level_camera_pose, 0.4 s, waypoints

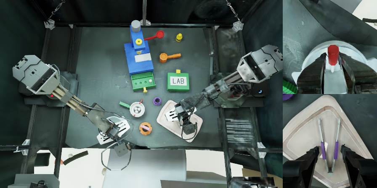R 199 965 156, 3 100 -5, 94 -1 33, 43. L -115 926 55, 5 100 -8, -87 1 -50, 15. Camera 983, 1 96 27, 100 -1 0
R550741289503600495594499533043 L471732264505600492413501450015

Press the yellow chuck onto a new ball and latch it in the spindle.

R548731291502600492595501530044 L474719265507599489415500448000
